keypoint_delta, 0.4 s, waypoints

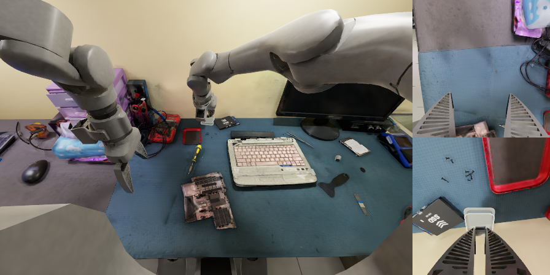R 3 533 685, 9 86 51, -98 0 18, 20. L -221 455 290, 0 100 0, 8 0 100, 114. Base. Head 0 44. Camera 571, 0 72 70, 100 1 0

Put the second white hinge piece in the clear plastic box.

R499510499498500500507500499 L500500500500501504502499495 B500500500 E500498
